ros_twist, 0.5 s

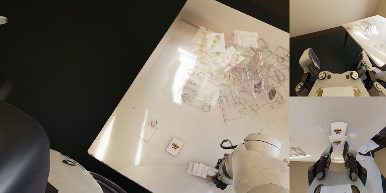R 358 -278 49, -6 15 -99, -97 -25 3, 32. L 354 458 309, 90 -34 -28, -35 -94 2, 126. Camera 115 -188 962, 33 23 -92, 57 -82 0

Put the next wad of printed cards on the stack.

right_twist: {linear: {x: 0.004, y: 0.057, z: 0.001}, angular: {x: 0.01, y: -0.19, z: 1.23}}
right_gripper: {position: 0.020}
left_twist: {linear: {x: 0.000, y: 0.000, z: 0.000}, angular: {x: 0.00, y: 0.00, z: 0.00}}
left_gripper: {position: 0.126}
